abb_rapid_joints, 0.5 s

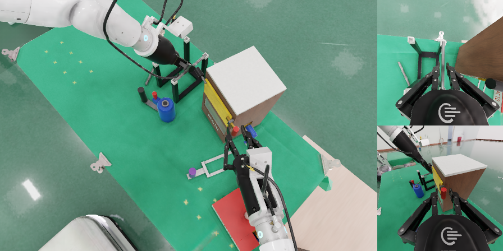R joints 57 -56 -23 66 -75 -53 13, 552 -35 249, 54 77 -34, 82 -57 0, 35. L joints -120 64 144 -58 50 18 -108, 640 239 166, 51 -15 -85, 0 -99 17, 20. Camera 307 -105 895, 24 25 -94, 72 -69 0
T_ROB_R: MoveAbsJ [56.7,-55.8,-23.3,66.4,-74.9,-53.4,13.2], vmax, fine, tool0;
T_ROB_R: g_MoveTo 35.0;
T_ROB_L: MoveAbsJ [-119.8,63.7,143.6,-58.0,50.4,18.0,-107.6], vmax, fine, tool0;
T_ROB_L: g_MoveTo 20.5;

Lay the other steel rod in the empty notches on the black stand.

T_ROB_R: g_MoveTo 36.1;
T_ROB_L: MoveAbsJ [-130.2,61.6,154.2,-72.2,52.7,11.4,-115.7], vmax, fine, tool0;
T_ROB_L: g_MoveTo 24.0;
